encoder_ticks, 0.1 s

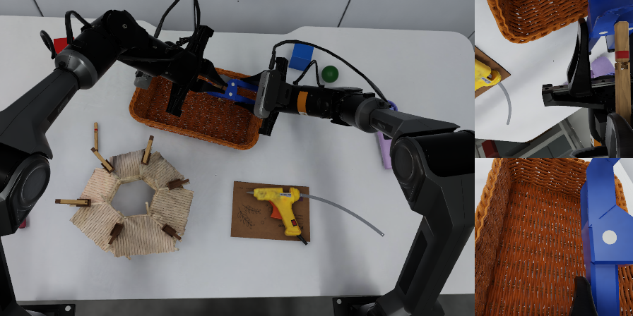R joints 7 122 -69 -84 -43 20, 454 -73 133, 41 77 -49, 90 -23 38, 44. L joints -23 119 -99 -46 59 -59, 408 -15 229, 4 -72 -70, 83 -37 42, 6. Camera 3 7 862, 38 -8 -92, -2 -100 7
2132,3434,1267,1088,1560,2273,44,1784,3400,921,1527,2724,1379,6

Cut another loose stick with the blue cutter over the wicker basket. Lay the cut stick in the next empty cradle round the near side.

2132,3434,1267,1088,1560,2273,42,1770,3400,893,1510,2715,1304,0
